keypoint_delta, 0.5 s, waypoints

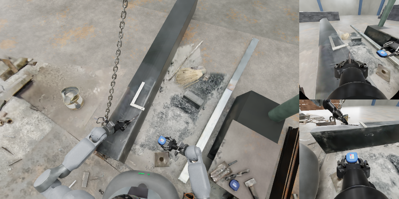R 101 1294 279, -61 69 40, 55 0 84, 66. L -156 1222 418, 57 64 52, 67 0 -74, 12. Camera 1524, 0 89 45, 100 0 0

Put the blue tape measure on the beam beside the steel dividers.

R473456555510498510475499471 L502514502510498491494498509
